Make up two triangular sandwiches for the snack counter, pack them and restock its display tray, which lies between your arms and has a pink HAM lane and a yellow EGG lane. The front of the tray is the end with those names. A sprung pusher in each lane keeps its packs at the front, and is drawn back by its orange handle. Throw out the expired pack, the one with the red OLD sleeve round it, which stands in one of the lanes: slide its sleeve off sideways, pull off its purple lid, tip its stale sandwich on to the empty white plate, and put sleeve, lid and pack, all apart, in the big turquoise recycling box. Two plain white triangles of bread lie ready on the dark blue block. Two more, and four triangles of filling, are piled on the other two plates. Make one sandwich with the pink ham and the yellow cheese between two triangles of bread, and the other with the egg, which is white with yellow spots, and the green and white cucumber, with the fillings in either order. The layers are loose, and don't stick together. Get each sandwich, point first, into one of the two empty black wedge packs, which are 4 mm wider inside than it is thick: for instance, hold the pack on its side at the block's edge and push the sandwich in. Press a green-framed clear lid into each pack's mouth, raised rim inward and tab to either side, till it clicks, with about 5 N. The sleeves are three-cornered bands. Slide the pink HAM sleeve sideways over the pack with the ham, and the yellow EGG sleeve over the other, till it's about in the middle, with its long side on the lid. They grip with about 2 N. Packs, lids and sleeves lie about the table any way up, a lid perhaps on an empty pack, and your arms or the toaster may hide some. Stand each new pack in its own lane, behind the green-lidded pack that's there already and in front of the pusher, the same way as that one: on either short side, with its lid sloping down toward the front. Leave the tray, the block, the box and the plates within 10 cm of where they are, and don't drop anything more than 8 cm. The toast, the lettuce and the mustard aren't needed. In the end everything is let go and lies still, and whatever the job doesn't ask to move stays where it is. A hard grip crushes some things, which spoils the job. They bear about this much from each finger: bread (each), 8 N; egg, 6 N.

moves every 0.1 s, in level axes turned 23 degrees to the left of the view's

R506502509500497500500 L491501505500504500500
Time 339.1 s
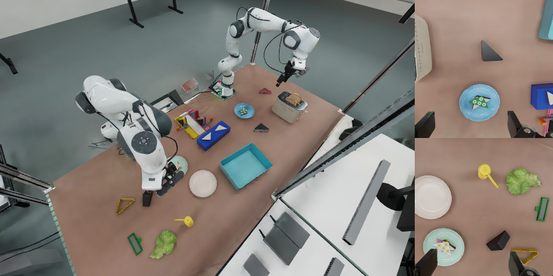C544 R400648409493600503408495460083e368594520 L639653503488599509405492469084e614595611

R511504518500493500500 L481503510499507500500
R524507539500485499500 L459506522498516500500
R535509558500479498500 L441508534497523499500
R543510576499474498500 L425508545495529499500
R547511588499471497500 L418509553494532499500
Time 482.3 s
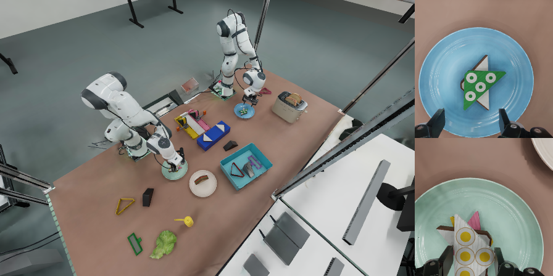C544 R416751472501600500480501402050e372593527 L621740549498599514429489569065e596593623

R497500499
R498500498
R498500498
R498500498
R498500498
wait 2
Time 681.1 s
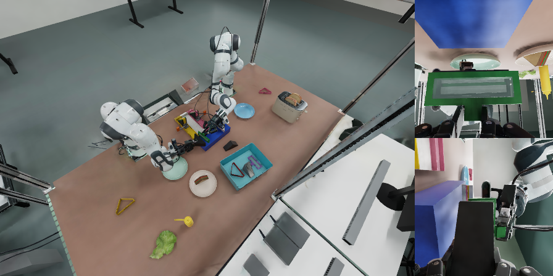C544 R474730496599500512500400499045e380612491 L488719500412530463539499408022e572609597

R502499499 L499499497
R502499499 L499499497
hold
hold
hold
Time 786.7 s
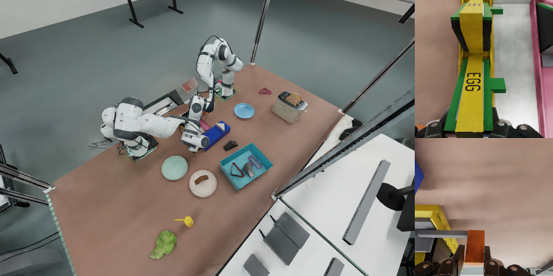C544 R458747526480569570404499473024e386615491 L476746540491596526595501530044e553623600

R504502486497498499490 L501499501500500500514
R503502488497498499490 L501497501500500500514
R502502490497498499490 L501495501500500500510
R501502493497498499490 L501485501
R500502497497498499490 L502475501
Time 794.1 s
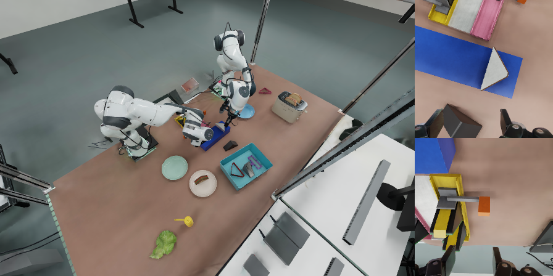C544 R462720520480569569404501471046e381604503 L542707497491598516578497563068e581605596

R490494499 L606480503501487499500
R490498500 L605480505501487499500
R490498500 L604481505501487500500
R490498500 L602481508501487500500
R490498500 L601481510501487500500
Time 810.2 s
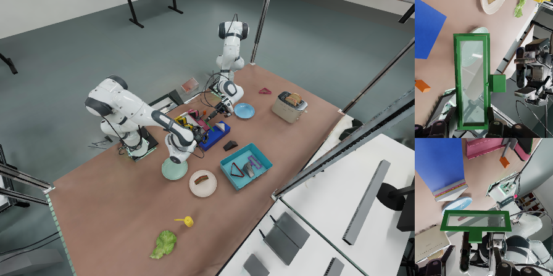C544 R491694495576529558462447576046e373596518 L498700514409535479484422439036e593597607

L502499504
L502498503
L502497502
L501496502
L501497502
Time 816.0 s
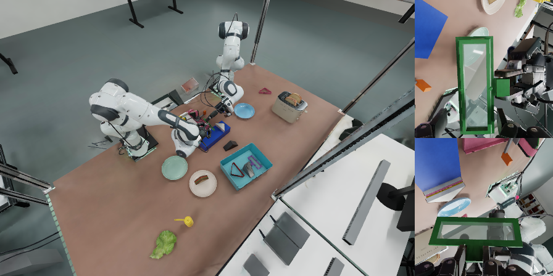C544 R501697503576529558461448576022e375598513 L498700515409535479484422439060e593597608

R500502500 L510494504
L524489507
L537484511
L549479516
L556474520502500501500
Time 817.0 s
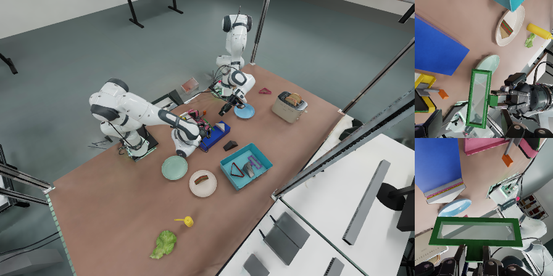C544 R501698503576530558462448577022e375598513 L525694512417551476480434428071e607593620

L515513455525479477500
L507513461519484483500
L506528457520484483500
L509542452522482480500
L511555446526480477500
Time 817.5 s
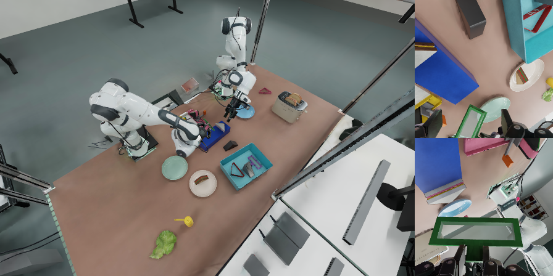C544 R501698503575531558462448577022e375598513 L533697497444580478486464408071e601595612

L510562441527479476500
L508568442526480477500
L509570444525482478500
L506570455521486482500
L502568465516490486500
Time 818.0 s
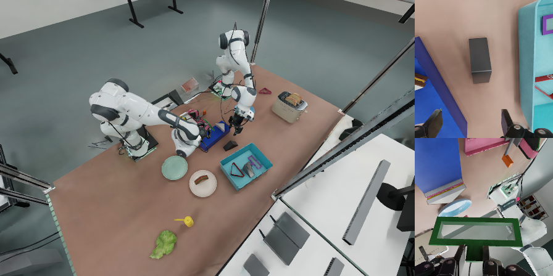C544 R501698503575531558462448577022e375598513 L538718479471595492504493400071e587606591

L498565479511494491500
L497561490507497495500
L497550498505499498500
L496539501503499499500
L494524501
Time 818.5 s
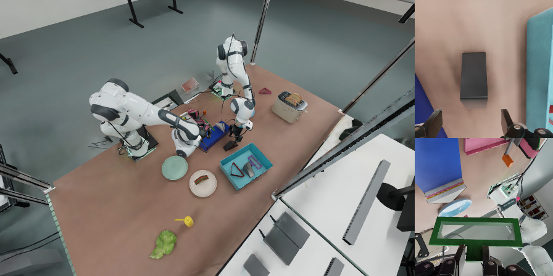C544 R501698503575530558462448577022e375598513 L540736475479598497508498400071e579616581

L492515501502500502500
L491510502502500503500
L492508502502500503500
L492509502502500503500
L492509503502500503500
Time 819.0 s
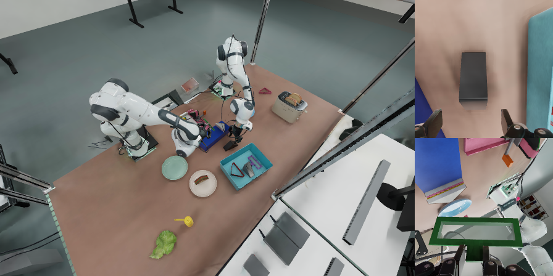C544 R501698503575530558462448577022e375598513 L539737475478598497509499400071e579617580

L494509502
L496507501
L498504500
hold
hold
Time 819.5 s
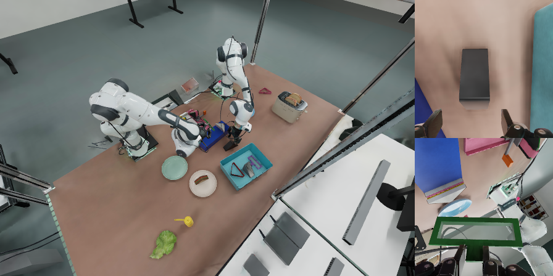C544 R501698503575530558462448577022e375598513 L537739475477597498508500400071e578618579

L501498501
L501498501
L501499502
L501499502
L500499502
L500499502
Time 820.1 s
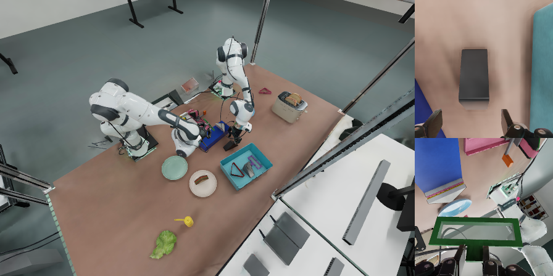C544 R501698503575530558462448577022e375598513 L538739475477597498508500400071e578618578

L500498501
hold
L501504501
L503509501
L506522502
L508535502500499499500
L508543501
L505546499
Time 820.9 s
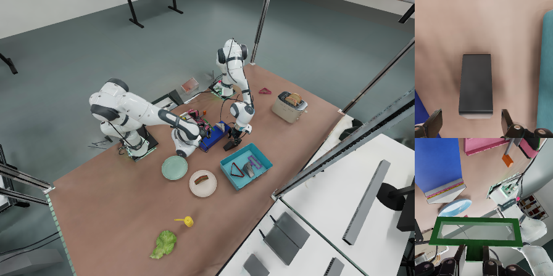C544 R501698503575530558462448577022e375598513 L539746476476597500508502400071e577620576

L502538498
L500528497
L500516496
L500508495
L500504494
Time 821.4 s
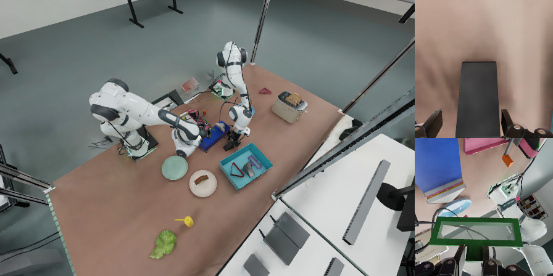C544 R501698503575530558462448577022e375598513 L539754477477597500508502400071e576624574

L500503494
L501503494
L501503494
L501504496499499500460
L500504497499500500460
L500503498500500500460
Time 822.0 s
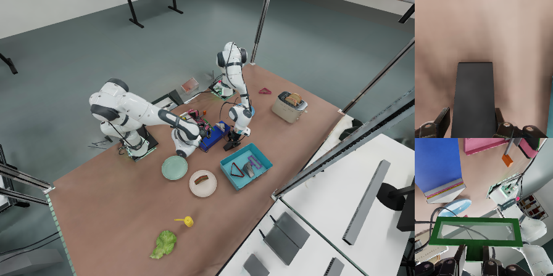C544 R501698503575530558462448577022e375598513 L539755476477597499509501400054e576625574

L500502498500500500460
L500501499500500500460
L500501500500500500460
L500501500500500500460
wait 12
R500501500e501500501
R501503501499500501490e502500501
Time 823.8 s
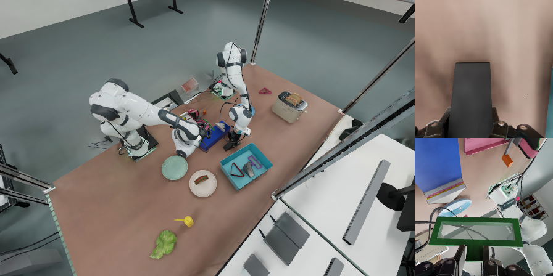C544 R501698503575530558462448576022e375598513 L539755475477597498509500400044e576625573

R502506502e504500502
R504509503497500503490e507500503
R506514504496500504490e510501503
R509517503494500505490e512501505
R511520503493500506490e515501506
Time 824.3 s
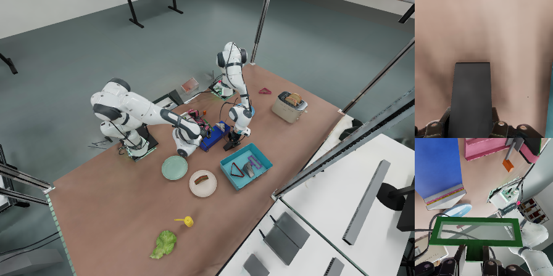C544 R502702505574534559462448577022e378598513 L539755475477597498509500400044e576625573

R512522503492500507490e517501508
R513524504490500507490e518501510
R513524504489501507490e519501512
R513524504488501507490e519501514
R514522503488501507490e519500516
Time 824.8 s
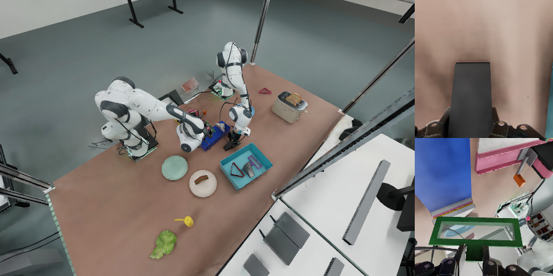C544 R506710507570545556465454581022e385599516 L539755475477597498509500400044e576625573

R514519502487501507490e518500519
R515516501486501506490e517500521
R516513501485501506490e516499523
R516509501485501505490e514499524
R516505502485501504490e511498525
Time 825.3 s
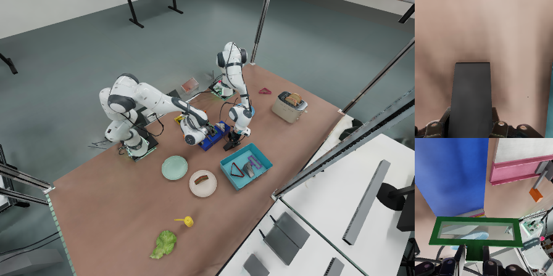C544 R512717509565558549466465587022e392600523 L539755475477597498509500400044e576625573

R515501502484501503490e509498526
R515497501484501502490e506497526
R515493501485501501490e504497526
R515490502485501500490e502497525
R515488502486502499490e501497523
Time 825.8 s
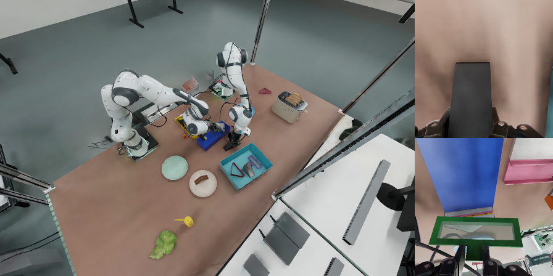C544 R518715511564567539465480592022e395600531 L539755475477597498509500400044e576625573

R514486502487502499490e499497522
R513484502488502498490e498497520
R512483502489502498490e497497518
R510484501490502498490e496497515
R509485501491502498490e496497513
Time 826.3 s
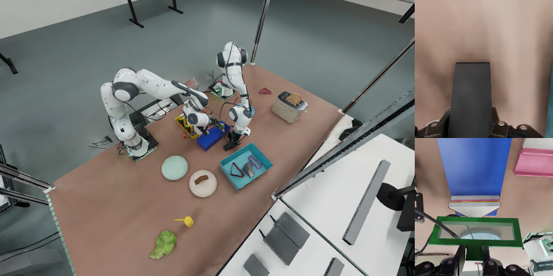C544 R524710514565570530464493593022e396599538 L539755475477597498509500400044e576625573

R506487500493502498490e496497510
R504489499494502498490e496498508
R501492497496502499490e496498505
R499495496497502499490e496498503
R498497496498502499490
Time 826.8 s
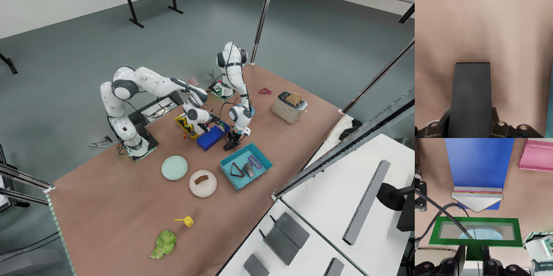C544 R527707515566570527464498593022e396599541 L539755475477597498509500400044e576625573

R497499495498502499490
R497499496498502499490
R497499496
R497499498
R497499499
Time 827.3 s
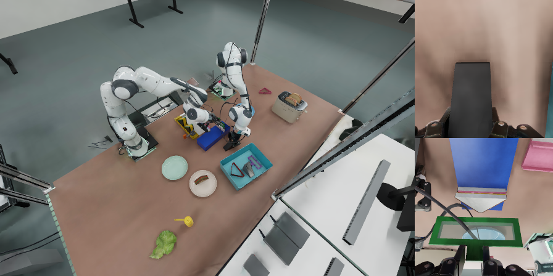C544 R527706514566571525465500594022e396599541 L539755475477597498509500400044e576625573

R497500501
R497500501
R497500501
R497500501
hold
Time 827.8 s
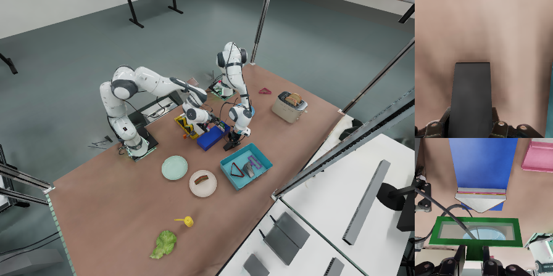C544 R526706514567570524466500594022e395598541 L539755475477597498509500400044e576625573

hold
hold
hold
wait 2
R501511500 L500495500
R501521500 L500489500
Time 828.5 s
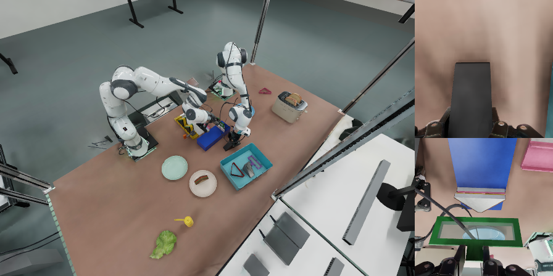C544 R525707514568569524466500594022e395598541 L539755475477597498509500400044e576625574

R502538500 L500475500
R504552499 L500461501
R507557500 L500445501
R510556500500499503490 L502433505
R514545500 L505427511501504498490
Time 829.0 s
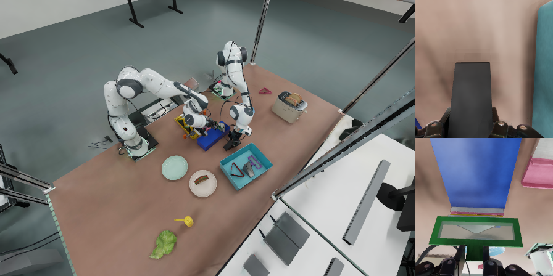C544 R523721515567570523467501594022e401601543 L538746472475597497507499400044e577622575

R517534498 L508426516501508497490
R518522496 L512430523500518495490
R516515496 L515435528499528495490
R514510496 L518440533497538494490
R513508496 L521444536497544494490
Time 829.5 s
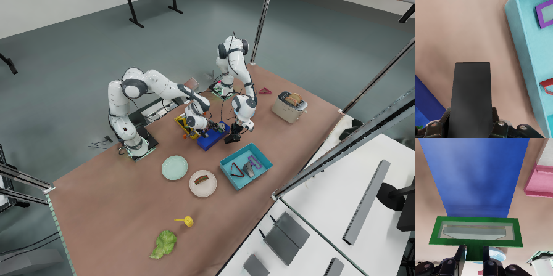C544 R524726515567571523467501594022e406605544 L539727475478597501476495403044e581614582

R512507497 L523448538496547494490
R512508497 L525450540496549494490
R510508496 L526454541496549494490
R508508497 L526457542496549494490
R505506498 L525461542496549494490
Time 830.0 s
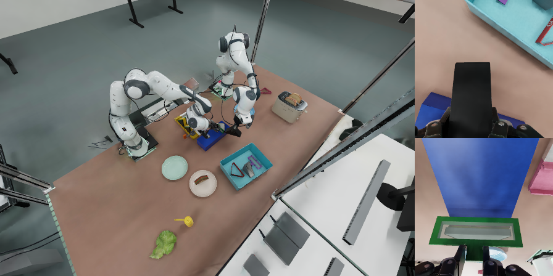C544 R527728514567570524466500594022e408606544 L543714483485599505423492436044e586607589

R502502500 L525464542495550494490
R500499502 L525470542495550494490
R498496502 L526474542495549494490
R498496501 L527479542495549494490
R497496501 L527483542495549494490
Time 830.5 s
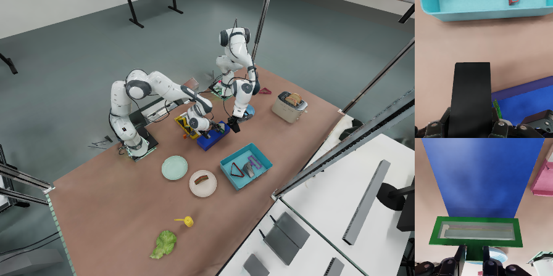C544 R528729514567570524466500594022e410607544 L548708492494600505400494497044e591602596

R497496501 L527485541495542500490
R497496501 L526486541495534506490
R497496501 L528487542496519519490
R497496501 L526487545499507530490
R497496501 L527490547502496539490
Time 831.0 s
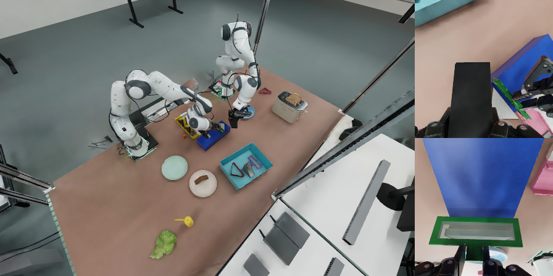C544 R528728514567570525466500594022e410607544 L552708501476597505408476530044e598597604

R497498501 L528492549504490543490
R496499501 L525499549505487545490
R495501501 L520505550505486546490
R496502501 L515511551507487547490
R497501500 L512515550507487547490
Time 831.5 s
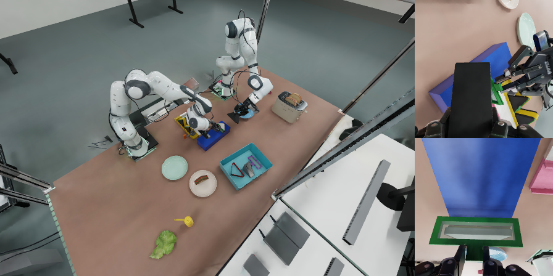C544 R528728514567570525466499594022e409607544 L561713513426567501434426513044e607596606

L511520545508487548490
L512527540508487548490
L509531533507489543490
L507534526506490538490
L500531517505494527490e491551426
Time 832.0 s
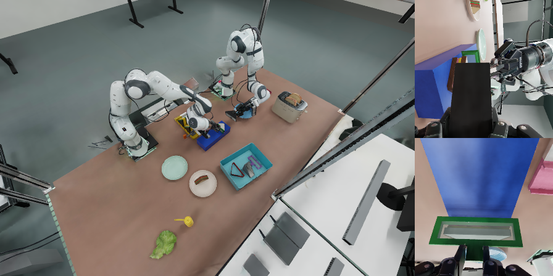C544 R527728515567570525466500594022e409606544 L566725526402520490480402500044e607606584

L494526510504497519490e491545444
L488519503502500511490
L485513499501501507490
L485507499501502505490
L487504500501502505490
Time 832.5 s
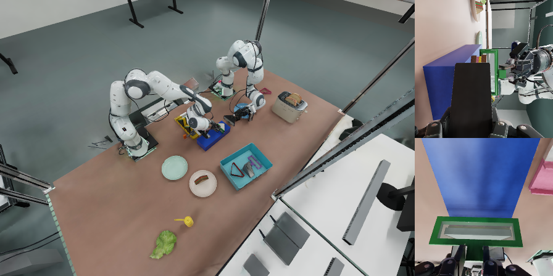C544 R527728514567570524466500594022e409606544 L564739526401511488489401497044e604621568

L490499502501501505490
L492495503500501505490
L494490504500501504490
L496486504500501504490
L497483503501500504490
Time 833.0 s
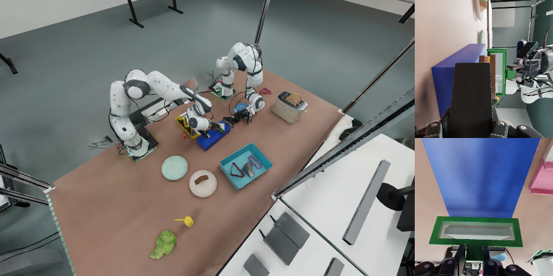C544 R527728514567570524466500594022e409606544 L562743526401511489490401498044e602625565

L496482504501500504490
L496482504501500504490
L496482505501500504490
L497484505501500504490
L498487505
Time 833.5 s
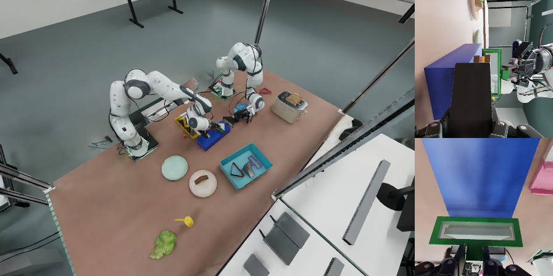C544 R527728514567570524466500594022e409606544 L561741526401507489493400498044e602625565

L500490504
L501492504
L501494503
L501495502
L501497501
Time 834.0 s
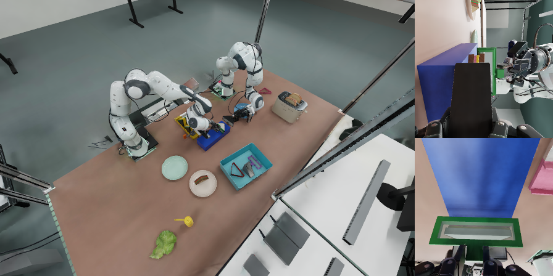C544 R527728514567570524466500594022e409606544 L561739527401506488494400498044e603623566

hold
L500502501
L500503501
L500503502
L500503501
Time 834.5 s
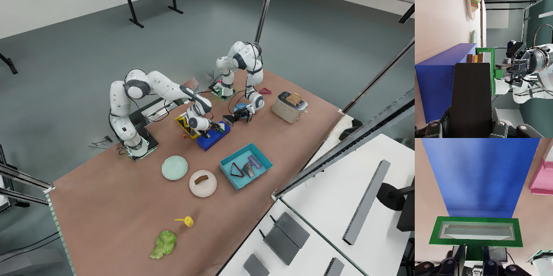C544 R527728514567570524466500594022e409606544 L561738527401506488494400497044e603623566

L500503501
L500503500
L500502500
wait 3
R500502501 L499502499
R500503501 L498502499
R501505501 L495503498
R501507502500501499490 L493504498
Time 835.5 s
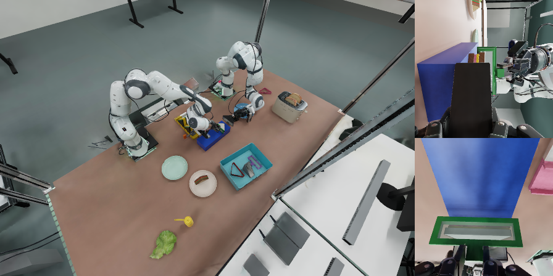C544 R527728515567570524466500594022e409607544 L561739527401507489494400497044e603623566

R501509502 L491505497
R502511503 L489506496
R502511502 L489506495
R503511502 L490506494
R504509501 L491506493
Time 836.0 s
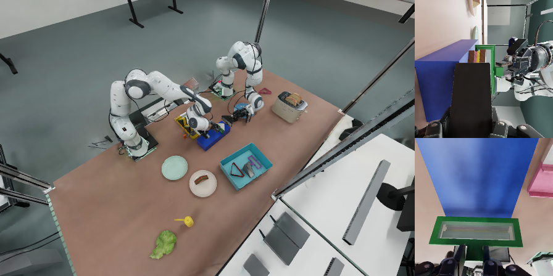C544 R527729515566571525466499594022e409607544 L559739528401507490494400497044e602623566

R504507501 L493506492
R505506501500501497490 L494505492
R505505501500501497490 L494505492500497500490
R505505501500501497490 L495505492500497500490
R504505501 L495505492500497500490
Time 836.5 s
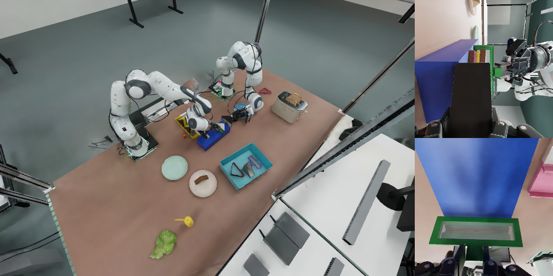C544 R527730516567570524467500594022e410607544 L558739527401507490493400497044e602623566

R503504500 L495505493
R503502499 L495505495
R504499498 L497505498
R504498498 L499505499
R503498498 L500503499
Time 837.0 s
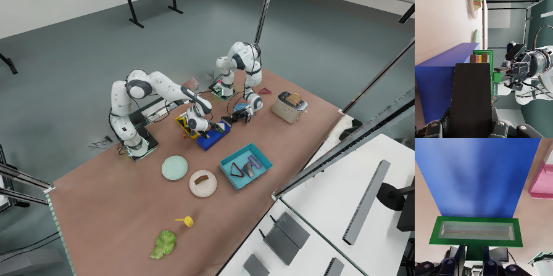C544 R528731516568569524467500594022e411608545 L557740526401507488493400497044e601623566

R502499498
hold
hold
hold
hold
